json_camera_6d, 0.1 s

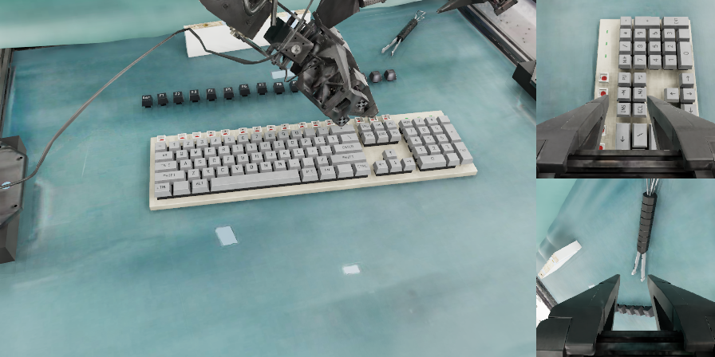R 298 -312 834, -63 36 69, 65 72 23, 23. L 132 -106 643, 74 35 58, 17 73 -66, 31. Camera 487, 1 -67 -74
{"right": {"position": [0.298, -0.312, 0.834], "rotation": [0.414, -0.594, 0.689, 0.653, 0.722, 0.229], "gripper": 0.023}, "left": {"position": [0.132, -0.106, 0.643], "rotation": [0.655, -0.585, -0.479, 0.172, 0.732, -0.660], "gripper": 0.031}}

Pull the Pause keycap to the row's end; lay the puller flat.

{"done": true}
